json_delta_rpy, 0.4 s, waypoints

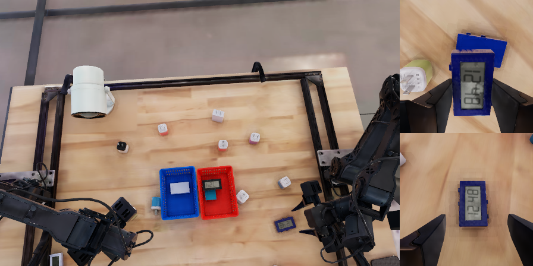R -127 -314 56, -12 60 -79, 98 19 -1, 56. L -116 227 69, 0 1 -100, -68 73 1, 33. Camera -152 -25 942, 33 -2 -94, -8 -100 0

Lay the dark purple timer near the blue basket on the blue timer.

{"right": {"position": {"x": -3.4, "y": 8.3, "z": -32.0}, "rotation": {"roll": -1.1, "pitch": -1.0, "yaw": 0.5}}, "left": {"position": {"x": -22.4, "y": -4.3, "z": -30.0}, "rotation": {"roll": 0.1, "pitch": 0.1, "yaw": 0.0}, "grip": 0.00}}
